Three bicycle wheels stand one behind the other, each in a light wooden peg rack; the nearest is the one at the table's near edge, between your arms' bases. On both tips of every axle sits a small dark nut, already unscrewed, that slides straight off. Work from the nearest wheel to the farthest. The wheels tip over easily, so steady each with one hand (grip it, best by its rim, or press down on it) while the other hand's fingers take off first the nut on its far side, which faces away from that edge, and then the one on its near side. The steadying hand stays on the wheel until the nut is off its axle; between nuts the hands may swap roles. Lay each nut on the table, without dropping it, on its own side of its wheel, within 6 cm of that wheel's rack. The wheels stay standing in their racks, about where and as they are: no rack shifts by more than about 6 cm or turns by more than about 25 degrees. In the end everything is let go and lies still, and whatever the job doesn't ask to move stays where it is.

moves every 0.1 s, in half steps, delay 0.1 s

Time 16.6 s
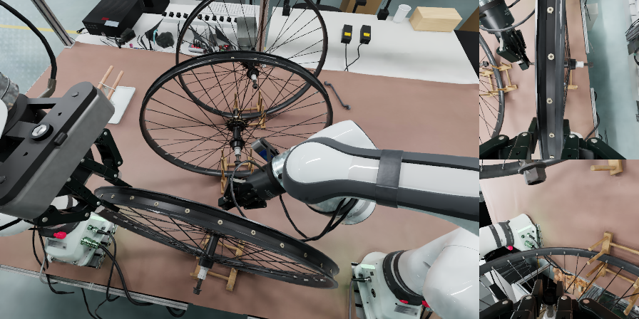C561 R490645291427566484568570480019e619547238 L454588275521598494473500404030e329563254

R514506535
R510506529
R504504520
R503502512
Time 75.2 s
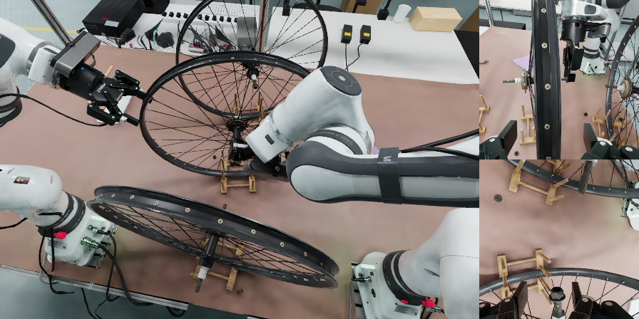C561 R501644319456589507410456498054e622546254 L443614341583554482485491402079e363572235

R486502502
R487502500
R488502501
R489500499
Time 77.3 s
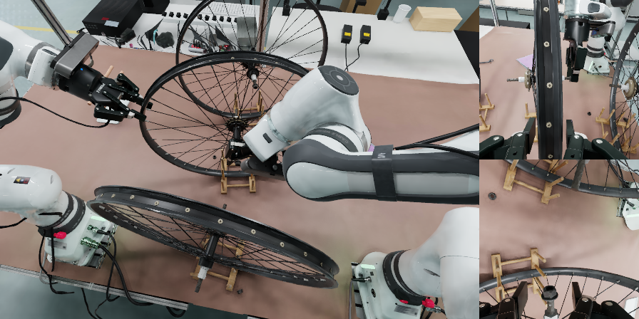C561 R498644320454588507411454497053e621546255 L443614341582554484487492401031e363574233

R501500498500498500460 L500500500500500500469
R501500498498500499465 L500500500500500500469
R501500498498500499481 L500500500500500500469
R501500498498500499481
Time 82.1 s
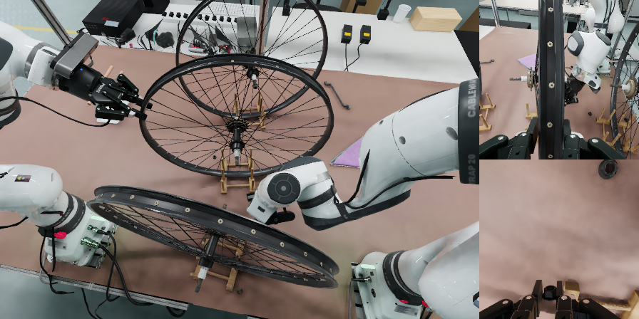C561 R522705320496595531402502479019e594554277 L442614341583554485487492401031e367575232

R492524498
R495518497
R496516498
R497518496500498504490
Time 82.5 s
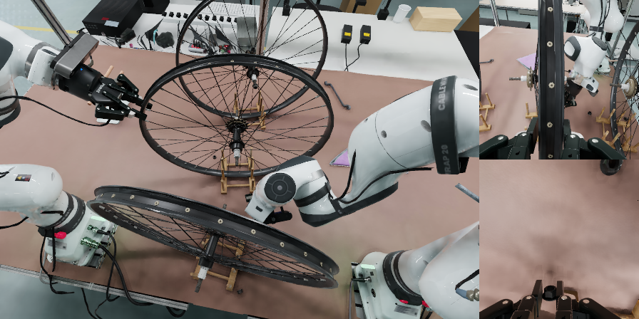C561 R521709321496595530402502479019e591556281 L442614341582555485487492401031e368575232

R497518496
R495520496
R496516494
R497510492
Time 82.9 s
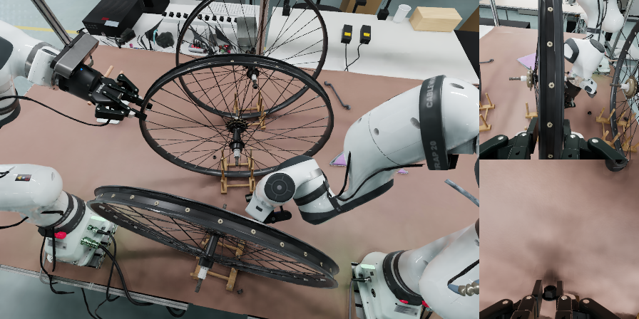C561 R521711321496595530402502479019e590558283 L442614341582555485487492401031e368575232

R495504491
R497500492
R497498492
R499498493
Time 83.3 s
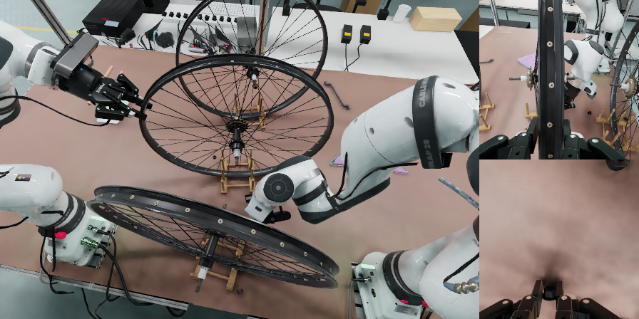C561 R521712321496595529402502479019e590558284 L442614341582555485487492401031e368575232

R499498493
R499498493
R499498493
R502500492
R503500493
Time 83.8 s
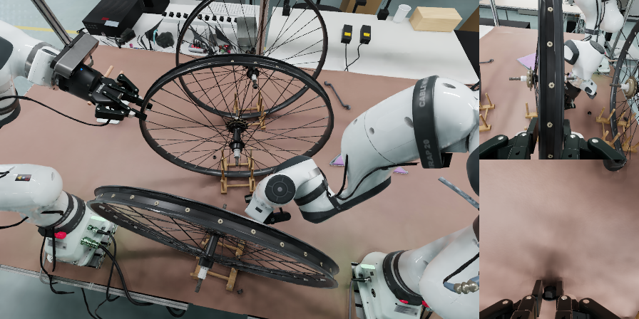C561 R520712321494595530402501478019e590558284 L442614341582555485487492401031e368575232

R505500494
R504500495
R506500496
R506500496499500502525 L500500500500500500540
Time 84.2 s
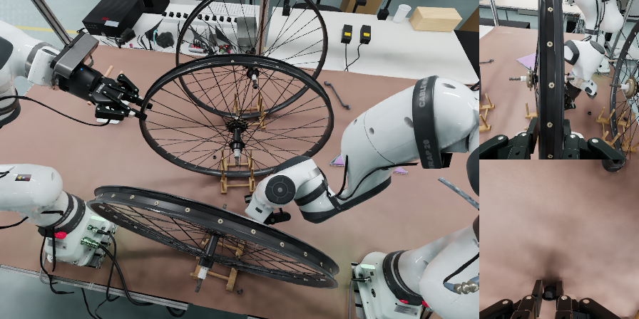C561 R520712321494595530402500478019e590558284 L443614341582555484487492401031e368575232

R504500495499500502525 L500500500500500500540
R507500494500500500525 L500500500500500500540
R507500494500500500516 L498500508502496501538
R507500494 L497498516503494499526
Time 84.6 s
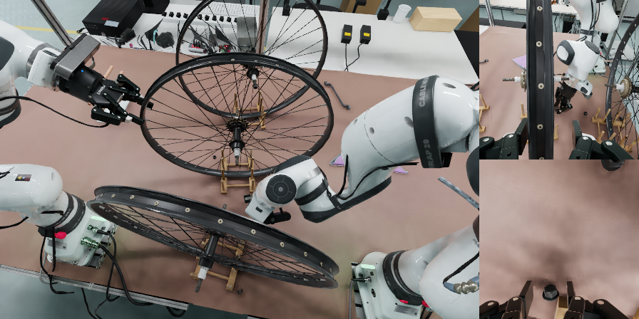C561 R520712321493595530402500478044e590558284 L443614339582554482484491402066e368575232

R507500494 L497498516504494500513
R507500494 L497498516504494500500
R507500494 L494500517504494500500
R507500494 L494500517504494500500
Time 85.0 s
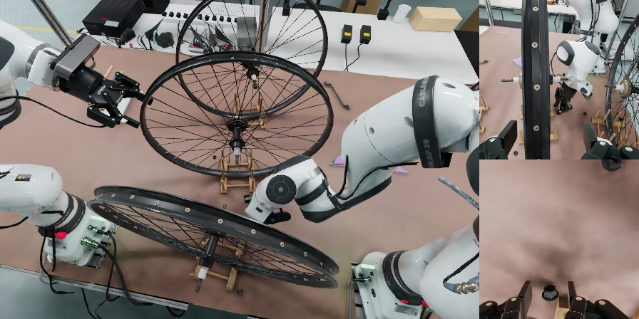C561 R520712321493595530402500478044e590558284 L443614339582554482484491402079e368575232

R504500495 L494500517504494500500
R504498497 L494500517504494500500
L494500517504494500500
R500496500 L494500517504494500500
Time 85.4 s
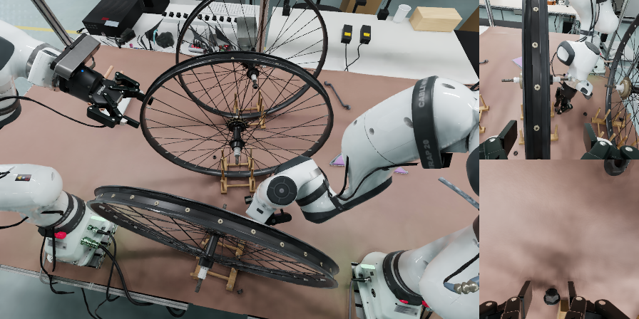C561 R521712320493595530402500478044e590558284 L443614339582554482485491402079e368575232

R502480496498500499500 L483492516
R503464493 L473484514
R515448487489510495500 L458474513496498500500
R527434486483516490500 L445470514490498502500
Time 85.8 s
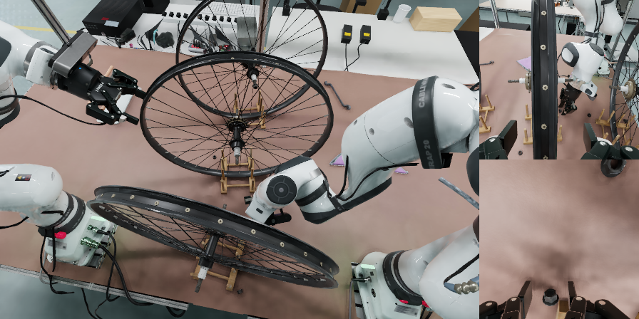C561 R520712319494596527402499480044e591557283 L442612342584552485488492401079e368575233

R554422488480520486534 L438470524478496505500
R580416489483522485534 L439468540471496506500
R599416487483522485533 L444470553464496505500
R609418485486520487519 L453476571462498506476
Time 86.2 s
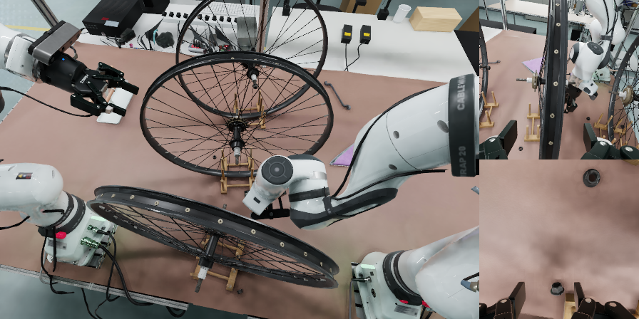C561 R525703317501599515400502492073e596553276 L434607346585550486494484402079e369572236

R611422486488518488505 L461482583460500505476
R609426485492518489500 L467488588461502504476
R607428484493518492500 L472492591463502504492
R604428485493518492500 L474496592465504503500
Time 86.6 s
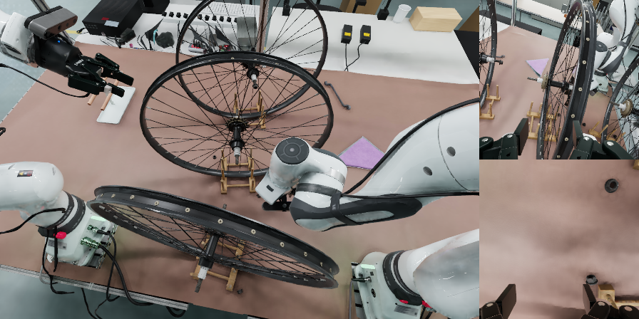C561 R538694316506599508400506503078e604548262 L431604357587547483499469405055e370561248

R604430487492516494500 L477500591467504504500
R601430488494516495500 L479502592467502504500
R597430486495516497500 L480506593469502505500
R590430483494516499500 L483508592471502506500
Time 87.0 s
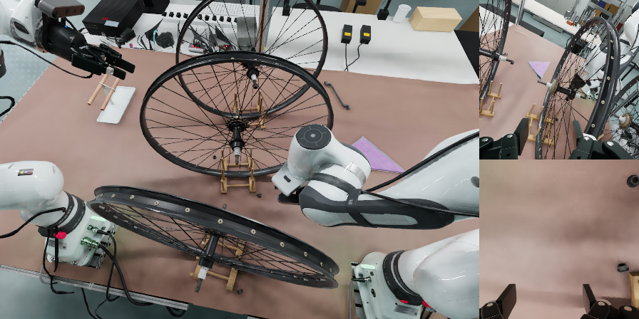C561 R552687317511599504401510513078e611546249 L429603369588543480501456410054e369552264

R588428482496516500500 L487514593473502505500
R586428481496516500500 L488518596473502505500
R583428479496516503500 L491522598474502508500
R582428481496516503500 L494524597474500508500
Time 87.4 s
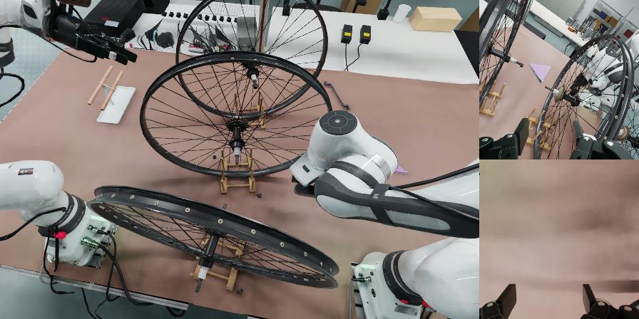C561 R565678318514599502404513523078e618547237 L428602380590539478503445416054e367547278

R580426485498516504500 L498528597477500507500
R561440484497512505500 L497528576481502507500
R560440491500514504500 L499528568483504508500
R563436494500516504500 L499526564486504507500
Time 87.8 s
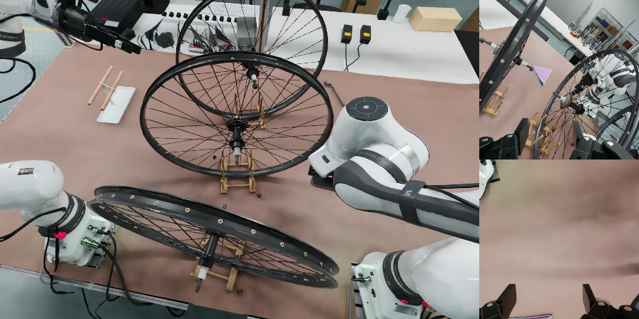C561 R575670318514599502406513532078e623550227 L429603390590536477505438422054e365545291

R570430498500520504500 L500526564486502507500
R557440496500514504500 L499526553488502507500
R554432503504516502500 L500528555488502507500
R553426510506518501500 L501530558488502507500
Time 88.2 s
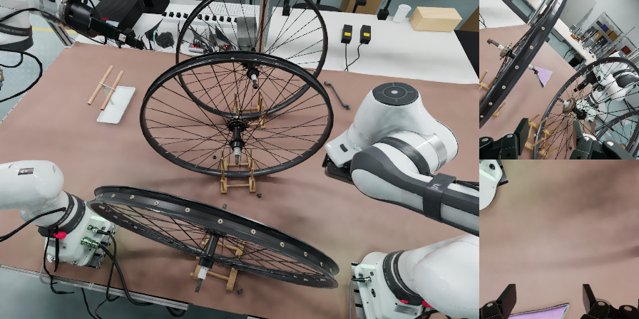C561 R584663320513599501410511543078e625553219 L430604397591535476506434425054e363545298

R558416517509522500500 L503530563486502507500
R550426515507518499500 L503530555488502506500
R544420519510520498500 L504532557488502506500
R539416525512524499500 L505534560487502505500
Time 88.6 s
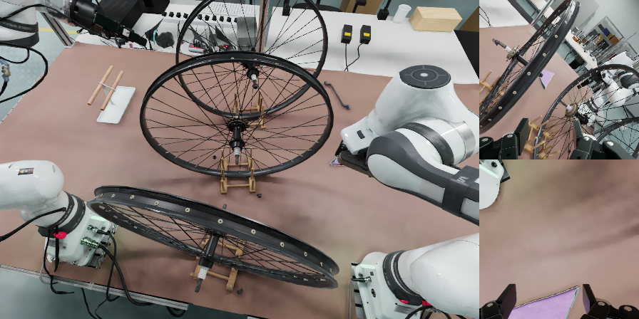C561 R591654324513599504415509552078e625555214 L430605403591534477508430429054e362545304

R538408531512528497500 L509534564484502506500
R531424524510522498500 L507532554488502506500
R525424527510522498500 L511534556488502506500
R519422534512524499500 L513536557487502505500
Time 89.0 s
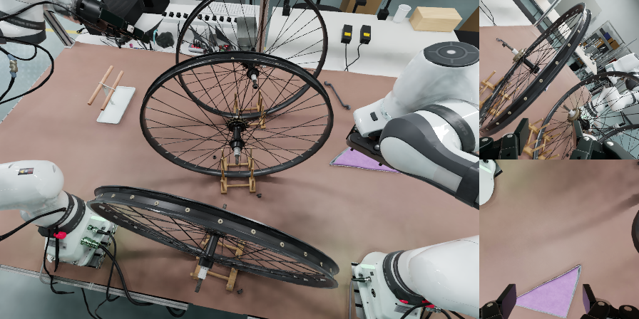C561 R595644330514598510423505564078e623557212 L431606409591533477510427433054e361546310

R516414541512526499500 L515536562485502504500
R512428530510520498500 L513534553489502504500
R505430536508520497500 L516536554489502504500
R499432544508522497500 L520538556487502505500
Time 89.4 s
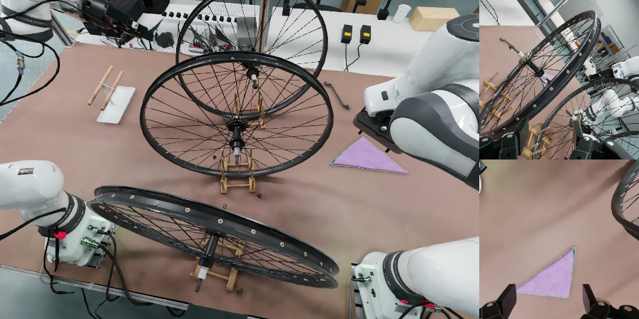C561 R597634337515598516432499573078e621556212 L432607414592532476511423437054e360548316

R494426555510524498500 L523538559487500505500
R493440548505520498500 L522536552489502504500
R488444554503520499500 L527540555488502503500
R482446560503520499500 L532542559485500504500
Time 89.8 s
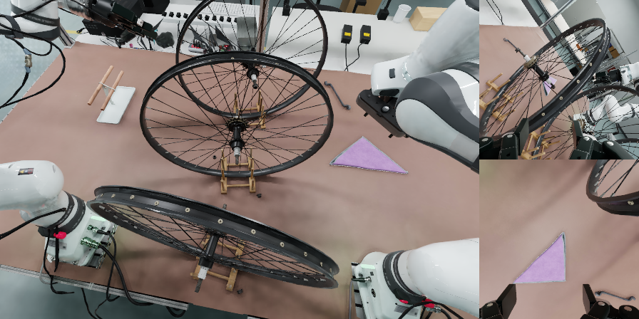C561 R597625344517596522441492580078e618555214 L434609420592531477512420441054e360549322

R480446561503520499500 L533542560485500504500
R476444570502520501500 L543548567483500503500
R473444576504520502500 L550552572480498504500
R472444578503518504500 L556556578479498503500
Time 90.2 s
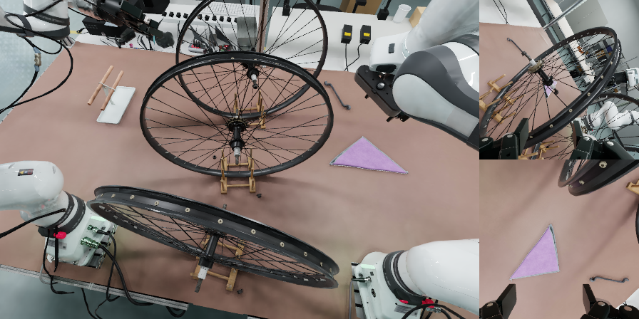C561 R595617353518595526451486586078e615552220 L438611426592531477515416447054e360552329

R468446582502518505500 L563558577479498503500
R464448585501518507500 L569560575479498503500
R464452585501516507500 L570560571479498501500
R461454588498516508500 L575560566481498502500
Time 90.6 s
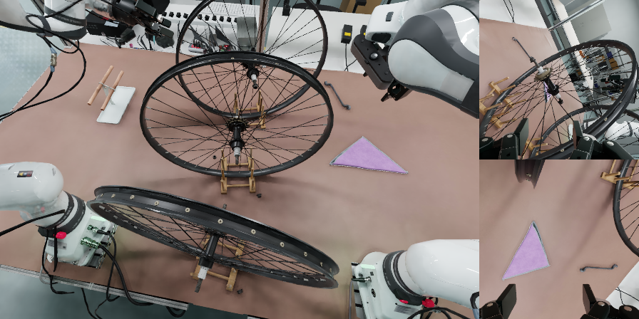C561 R591609365517594529461480590078e613549230 L446616435593529477517412456054e360557338

R460456589498514510500 L577560561481498502500
R461458588497514512500 L578560559481496502500
R460460589494512513500 L581562554479496501500
R460462589493512514500 L582562550479496501500
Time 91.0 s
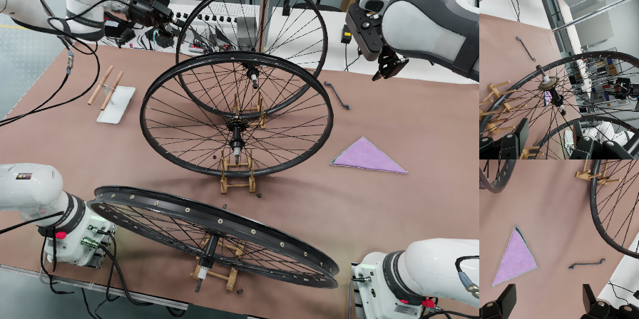C561 R587603377514594530470475592078e612547242 L456621441593529477519408465054e363562346

R458462589492512516500 L584562547479496501500
R456464592491510518500 L587562546481498502500
R454466593491510520500 L589562542481498502500
R453468590490508522500 L589562540481496502500
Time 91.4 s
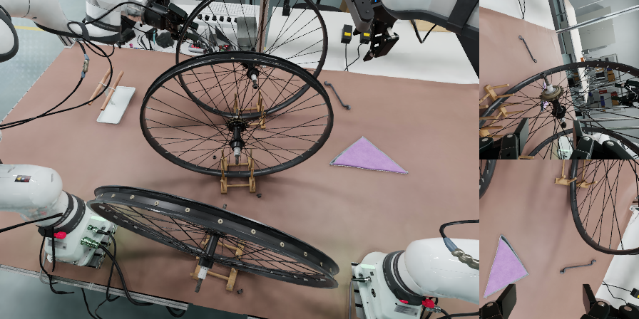C561 R583598390508595530479472594078e612546256 L466625445593528477521406474054e367568352

R450472591491508524500 L589564536481496502500
R447474592489506528500 L591566532481496502500
R445476589488506530500 L591564528481496502500
R438478588486506535500 L593564524479496501500
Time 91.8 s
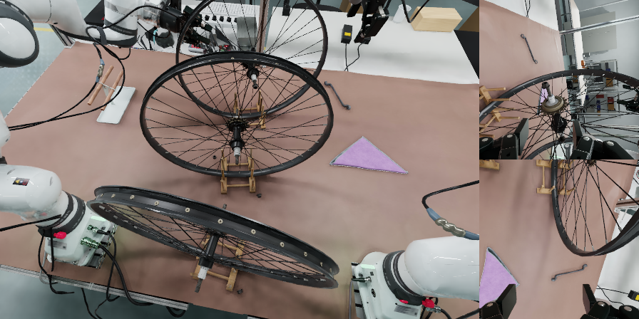C561 R579594404502596529487471595078e613548271 L478630447593527477523404483054e371574356

R434480588485504541500 L594564522479496501500
R430482586484504543500 L593564520480496500500
R430490586482504547500 L594564516479496501500
R429496584480504551500 L594564511479496501500
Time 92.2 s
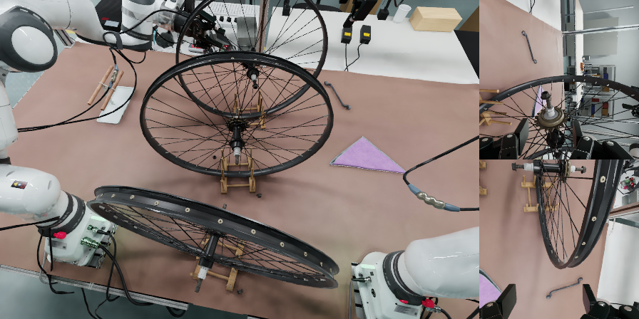C561 R574593417488596526498474596078e614554287 L489633448594525476524403493054e376579360

R439496559483500541500 L572556512484498501500
R443508541485498537500 L570552507489498499500
R445514523487498532500 L564550506491498500500
R447516510488496530500 L563550503493498501500
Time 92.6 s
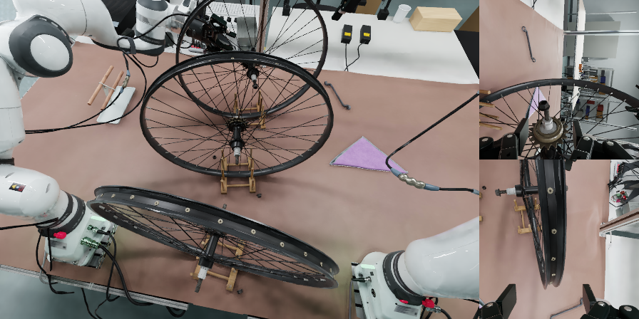C561 R569596427475594521505479598078e615560299 L498636448594524476525403500054e381584362

R452514504490496526500 L560550500493498501500
R456508504491496524500 L553548501494500499500
R461506504495496520500 L546548502
R465504503496496518500 L538548505
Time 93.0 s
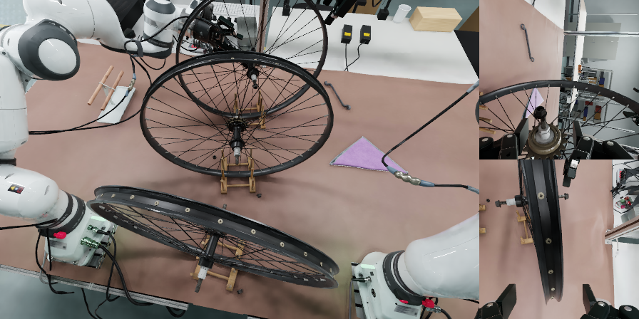C561 R566600427469594518507484598078e615563302 L504637446594524475525403502054e383586362

R465504503497494516500 L534546507
R467506500498494514500 L535546506
R467508500498494514500 L535544506
R465508499498494513500 L536546504
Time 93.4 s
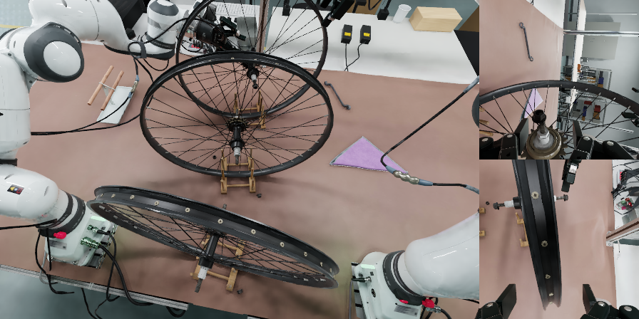C561 R565602429468593518508484598078e615563303 L506638446594523475524403502054e385588363

R469504496498494513500 L531544504
R469500494498494513500 L526544506
R472496493498494513500 L522544506
R472494493498494513500 L519542507
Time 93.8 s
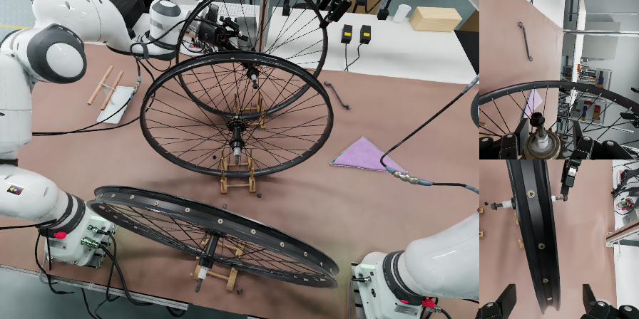C561 R565603429468593518508484598078e615564303 L508638446594523475524403502054e386588363

R473494492498494513500 L517542506
R473494492498494513500 L517542506
R473494492498494513500 L517544506
R473492492498494513500 L517544506
R475492492498494513500 L517544506
R481494493498494508500 L517544506
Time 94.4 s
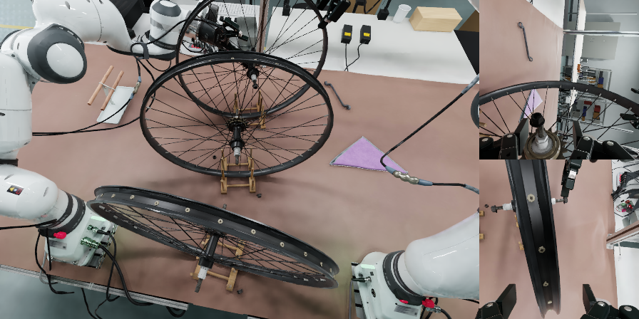C561 R563603429466593517508484598078e615564303 L508638446594523475524403502054e386589363

R486494493498494508500 L517542506
R486494493498494508500 L518540504
R486494493498494508500 L514530502
R486494493498494508500 L510522502
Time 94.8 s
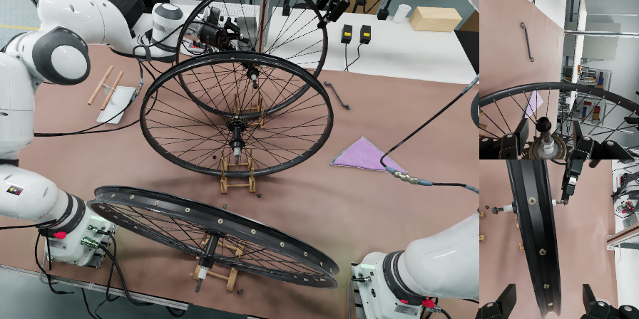C561 R563603429466592517508484598078e615564303 L509642446594523475524403503054e387591364

R486496493498494508500 L505516503
R491496496499494506500 L504514500
R496498498 L504516500
L504516500
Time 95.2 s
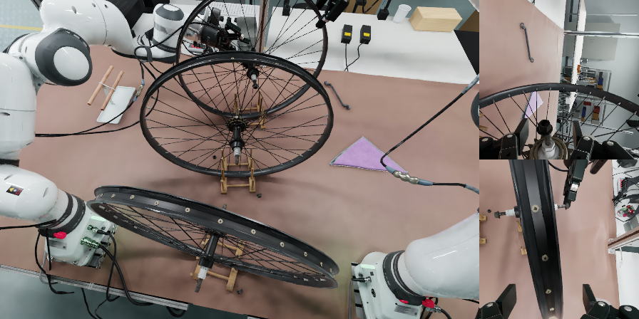C561 R561603428464592517507485599078e615564303 L510641447594523476524403503054e387592364

L504516500
L504516500
L505518498
L504518497
L504518497
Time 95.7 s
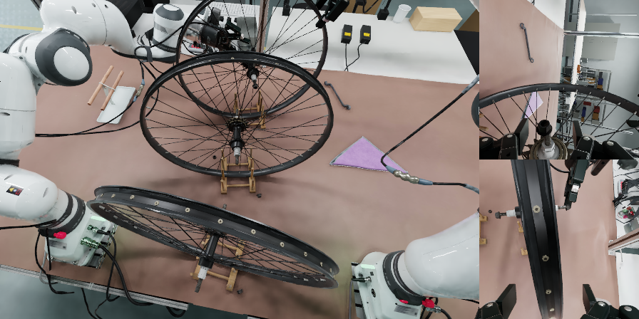C561 R561602428463591516506485599078e615564303 L510642447594523475524403503054e387592364

L503514499
L503512499
L503512499
L503512499
L503512499
L503510499
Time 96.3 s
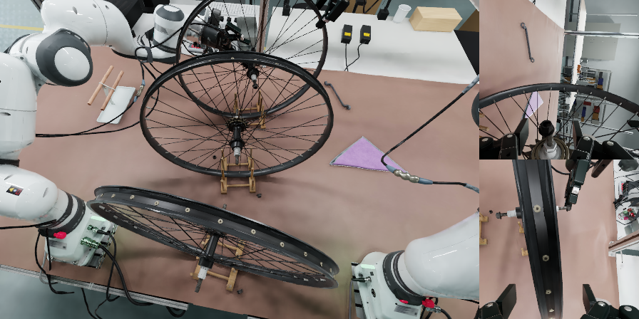C561 R561603428462591516506485599078e615564303 L510643447594523475524403504054e387592364

L503508499
L502504501
hold
hold
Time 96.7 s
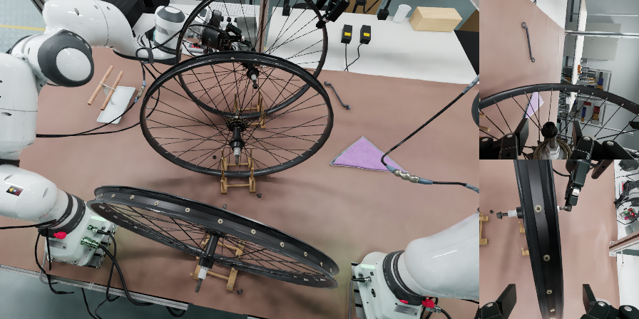C561 R561602428462591516506485599078e615564303 L510643447594523475524403504054e387593364

hold
hold
hold
R500502500500502500460 L496504498
R500500500500502500460 L497504496
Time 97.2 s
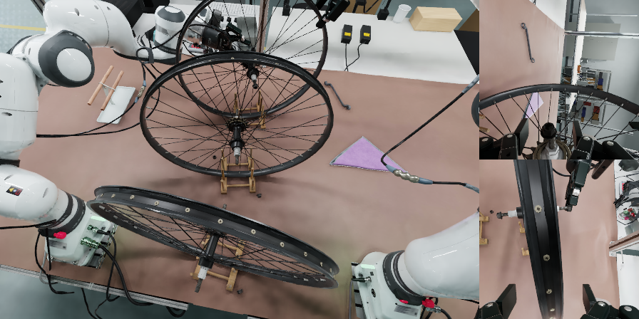C561 R561602428462591516506485599077e615564303 L510643447594522476524403504054e387593364

R500500500500502500460 L497504496
R500500500500502500460 L497504496
R500500500500502500460 L497502496
R500500500500502500463 L497502496
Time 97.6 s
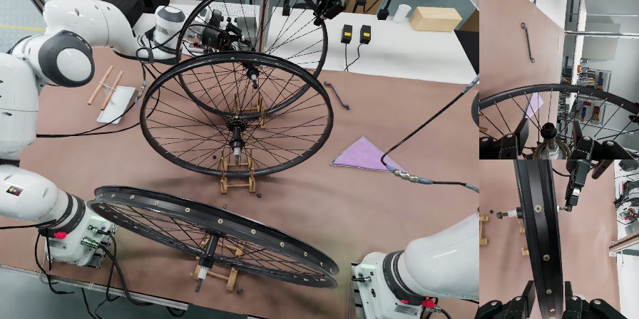C561 R561602428462591516506485599032e615564303 L510643447594522476524403504054e387593364

R500500500500502500469 L497504496
R500500500500502500469 L497504496
R500500500500502500469 L497502496
L497502496
L497502496
L497502496
L496502498
L496502498501500503460
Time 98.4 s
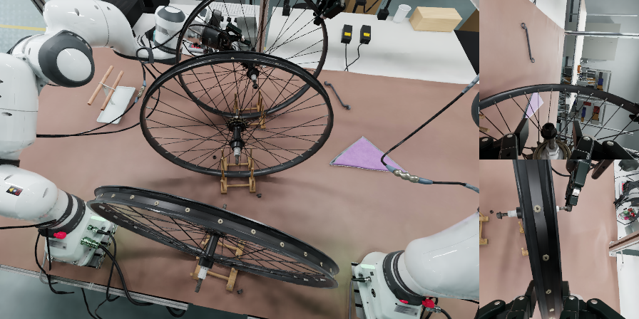C561 R561602428462591516506485599032e615564303 L510643447594523476524403504054e387593364

L497502496501500503460
L499502497501500503460
L497502496501500503463
L497502496501500503479
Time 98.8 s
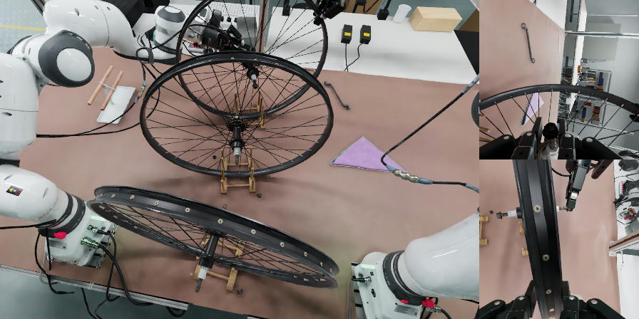C561 R561602428462591516506485599032e615564303 L510643447594523476524403503018e387593364

L497502496501500503482
L497502496501500503482
L497502496501500503482
L497500496
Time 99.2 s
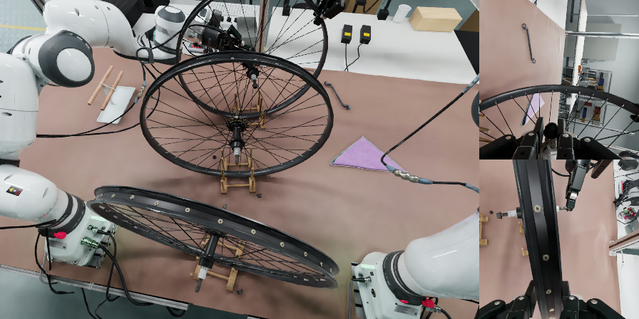C561 R561602428462591516506485599032e615564303 L510644447594523476525403503018e388593364

L497500496
L497498496
L497498496
L497498512
L493498528
L494498535
L495498539
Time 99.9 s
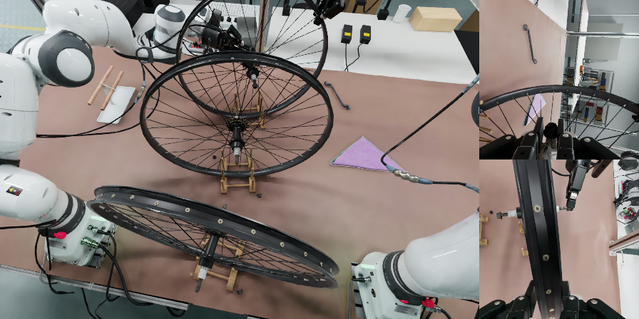C561 R561602428462591516507485599032e615564303 L510643449594525476526404502018e388593364

L498502537
L502506529
L501506521495504496490
L499506515495504496490
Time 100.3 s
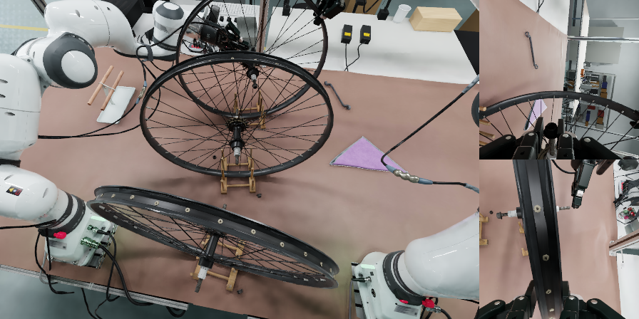C561 R561602428462591516507485599032e615564303 L509643453594525478526404502018e388596365

L491502509497504496490
L483498508496504498490
L471496502504506497490
L458496496508508497490
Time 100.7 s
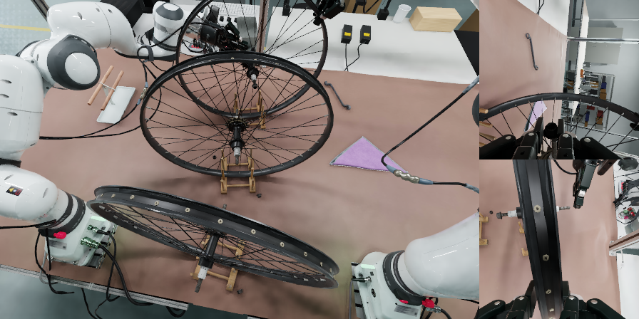C561 R561602428462591516507485599032e615564303 L508644454594525478526404502018e387597366

L446504488523512498490
L437516479534516498490
L434530471544518501490
L435538465548520501490
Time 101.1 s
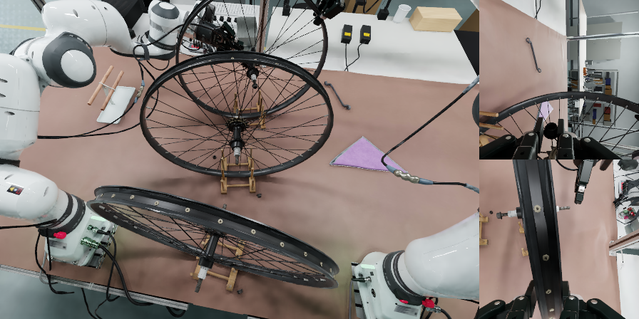C561 R561602428462591516507485599032e615563303 L502646455593528478526404486018e385594366

L438544464551520500490
L439548465553518501490
L444554469553518501490
L445556472554518503490
